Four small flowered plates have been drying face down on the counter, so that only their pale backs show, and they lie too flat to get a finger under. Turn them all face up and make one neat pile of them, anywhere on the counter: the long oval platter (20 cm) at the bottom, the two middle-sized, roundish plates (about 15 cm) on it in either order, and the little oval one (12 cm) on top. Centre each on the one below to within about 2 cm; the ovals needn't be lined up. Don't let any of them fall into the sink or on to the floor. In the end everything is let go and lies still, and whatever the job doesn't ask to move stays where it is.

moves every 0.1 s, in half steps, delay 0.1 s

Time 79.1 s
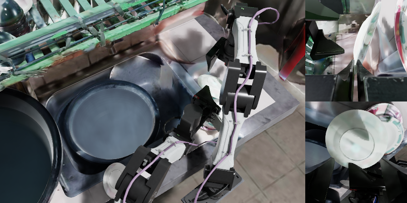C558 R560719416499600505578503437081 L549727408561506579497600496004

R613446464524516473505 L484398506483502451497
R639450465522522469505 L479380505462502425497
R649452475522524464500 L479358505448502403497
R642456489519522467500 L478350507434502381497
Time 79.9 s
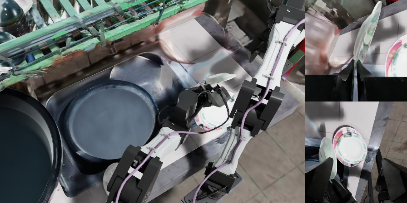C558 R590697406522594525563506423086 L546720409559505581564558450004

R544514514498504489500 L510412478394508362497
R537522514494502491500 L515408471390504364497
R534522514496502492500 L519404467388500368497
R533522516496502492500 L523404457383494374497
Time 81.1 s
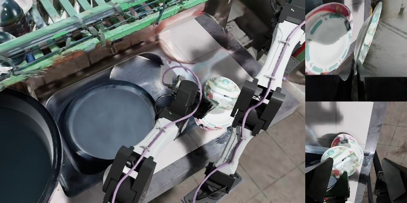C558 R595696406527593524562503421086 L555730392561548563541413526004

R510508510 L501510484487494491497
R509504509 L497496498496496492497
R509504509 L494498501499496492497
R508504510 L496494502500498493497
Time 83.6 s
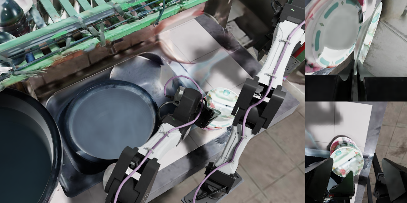C558 R596698408528593524562502421086 L557735388561552560537414536004

L500492500
L501492498
L501492498
L500492500
L501492498
L501492498
L501492498
L500492500
L500500500
L499508502
L497524505
L494544505
L492558504
L492570501
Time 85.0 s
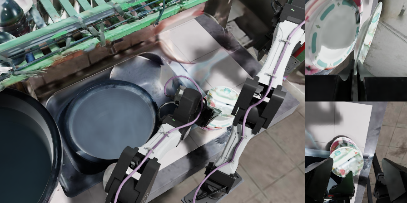C558 R596698408528593524562502421086 L558737389562549561536413534004

L493562500
L494546501
L496526502500502500514
L496516502501502498513
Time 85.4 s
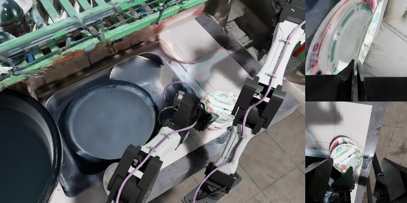C558 R596698408528593524562502421086 L557743389561551560537414535005

L496516499500502500510
L492524497
L492528494493502503500
L492528494493502503500
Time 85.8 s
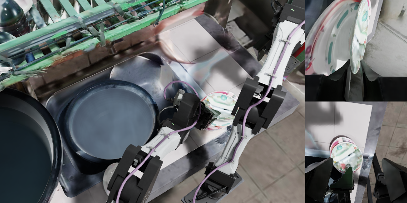C558 R596698408528593524562502421086 L558742390562548562535412533016

L492524494493502503514
L493518493493502503514
L486514488493502503509
L481510485493502503500
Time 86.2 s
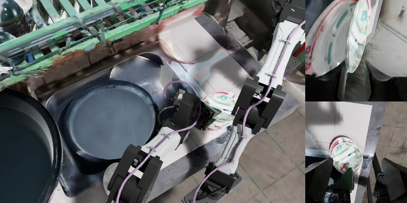C558 R596698408528593524562502421086 L558742390562548562535412533030

L471496472493502503500
L461472465
R484500491502494501500 L447428453501502498500
R467500481503488500500 L438406442504502498500
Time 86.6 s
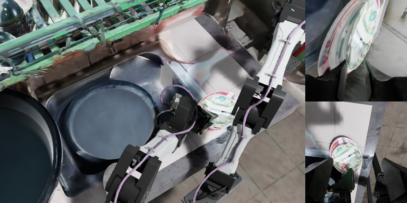C558 R597698408528593524562502421086 L554744386561551561536414536030

R435510464500480503500 L423392436509502501507
R409510446501474506500 L411388435515500506507
R379508435505466506500 L392406432516496519509
R365514428507462507500 L378426430518492530505
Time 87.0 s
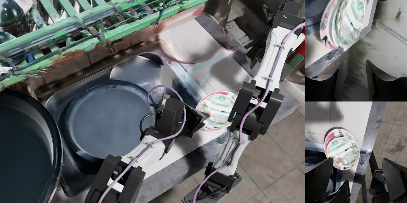C558 R589702402525594522568499426086 L542728377560548564535412533038

R356524423505462511495 L364450429515488542507
R355530425504464512495 L352472428510484551500
R357534425501466513494 L342486426503482558506
R359538419498468513500 L337498422498480562500
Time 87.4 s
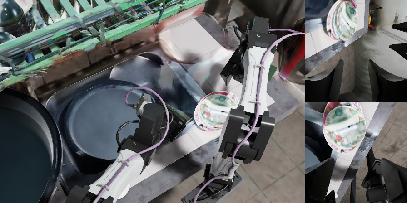C558 R568706390518595525582499443082 L524713367550545574543413523046

R363538414494470513500 L336502417492482563507
R367540407492472511500 L335510411487482564505
R371540405490474510495 L335514409481484565507
R377542400488476506495 L335518404477484564500
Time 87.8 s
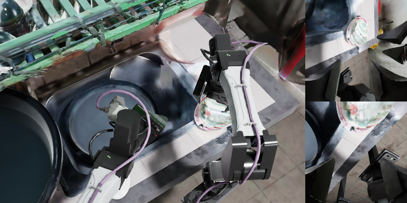C558 R542712377508596526594501466078 L498702358529549582561424524054

R382546403486478502495 L336520400472486564506
R384552407484480501500 L338516396469488561500
R385556410481482499500 L339506395468490560507
R383560413481484496500 L344492395467492558505
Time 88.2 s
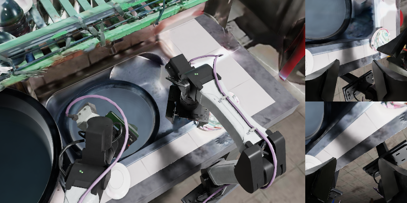C558 R520718364501598521599501488074 L474699347508558581574442534062

R370548417483484500495 L348484393465494554507
R359534419487482508495 L353484390462496551500
R362528415490486510500 L357486387457498548506
R360526414489488512500 L363486385455502544500
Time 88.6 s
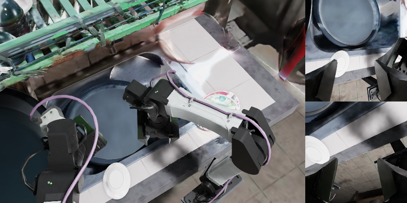C558 R501726353500599516600499505070 L452692339489563577580460544069

R365534410489494509500 L370486382452504540507
R371544412488500506500 L378488385450508533505
R387550421489506505500 L399498397448512525506
R403554430491510506500 L416504407449514518500
